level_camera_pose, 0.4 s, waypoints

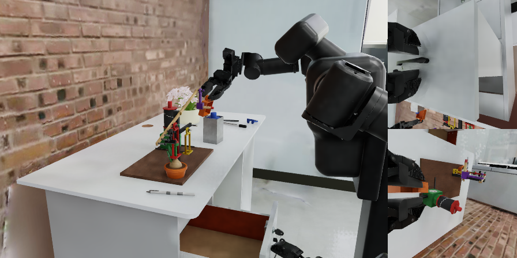R 58 223 1349, -53 45 -72, -84 -26 47, 19. L 236 602 786, -63 13 76, -9 -99 9, 29. Camera 423, 0 27 96, 100 0 0
R515556587447545428416474547019 L559650447437513576491401509029

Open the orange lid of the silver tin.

R511557590452546425413488549019 L559651446437514576492401511030
